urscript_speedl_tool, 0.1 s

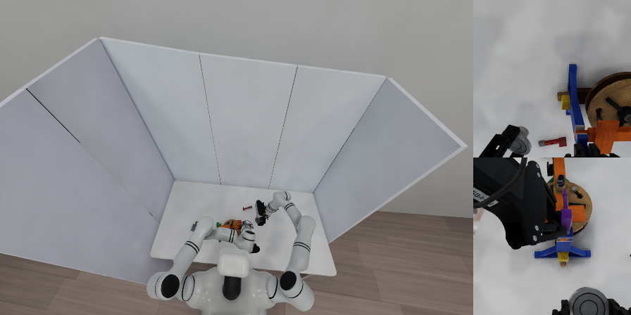R 129 1218 447, -33 94 -5, -7 3 100, 54. L 30 1180 403, -3 86 50, -100 0 -6, 12. Camera 1334, -1 77 63, 100 2 0

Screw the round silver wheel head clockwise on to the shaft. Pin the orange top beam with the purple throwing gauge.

speedl(in_tool([0.000, 0.000, 0.000, 0.00, 0.00, 0.00]), a=5) # right
rq_move(203) # right
speedl(in_tool([0.000, 0.000, 0.000, 0.00, 0.00, 0.00]), a=5) # left
rq_move(255) # left
